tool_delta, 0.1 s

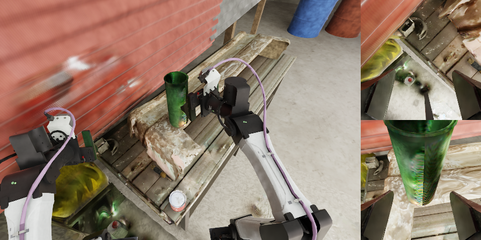R 34 437 467, -67 19 72, 74 3 67, 86. L -355 515 316, -8 55 83, 100 1 9, 87. Camera 823, -2 76 65, 100 2 0

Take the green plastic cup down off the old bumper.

R497501504499499501501 L500500500
